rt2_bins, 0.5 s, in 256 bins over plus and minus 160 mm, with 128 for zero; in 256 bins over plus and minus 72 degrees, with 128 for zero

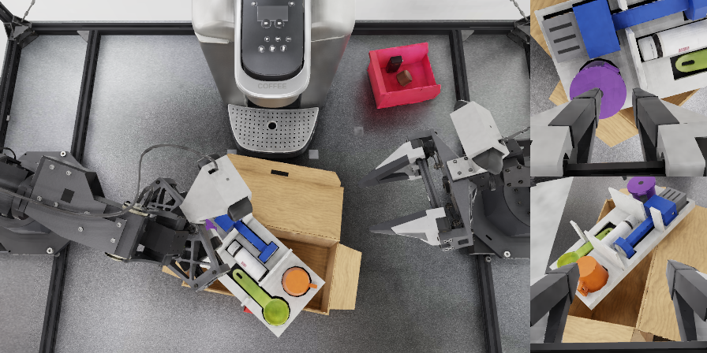R -52 -130 277, -19 91 -37, 96 10 -26, 61. L -79 104 198, 13 -22 -97, -82 -57 2, 22. Camera -165 1 815, 27 2 -96, 1 -100 -2

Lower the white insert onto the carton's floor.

0 128 128 128 128 128 128 34 127 113 123 140 134 142 177
